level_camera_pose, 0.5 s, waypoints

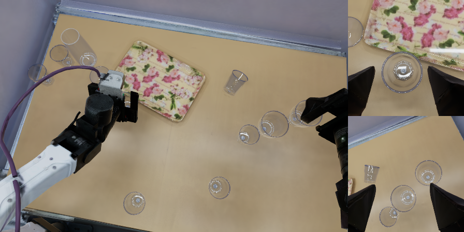R 359 497 142, 31 44 84, 88 20 -43, 83. L -162 674 222, 18 56 81, 97 1 -22, 83. Camera 757, 0 97 24, 100 0 0
R590624285531544584588520457083 L460668306518556581597501478083

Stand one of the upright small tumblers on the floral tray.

L459673305518555582597501478083
